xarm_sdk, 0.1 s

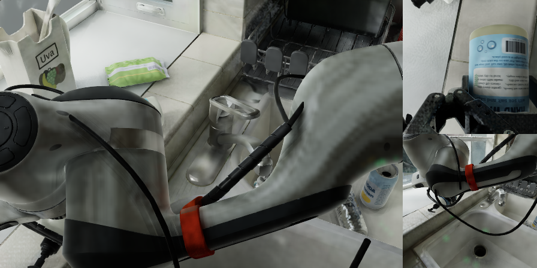R 747 256 29, 29 -35 -89, -95 -24 -22, 69. Camera 379 522 569, 35 -64 -68, -87 -49 0
arm.set_servo_cartesian([747.4, 256.4, 28.8, -166.1, -23.6, -81.7])
arm.set_gripper_position(667)

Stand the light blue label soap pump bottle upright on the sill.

arm.set_servo_cartesian([750.0, 253.5, 23.1, -164.5, -23.2, -83.3])
arm.set_gripper_position(278)
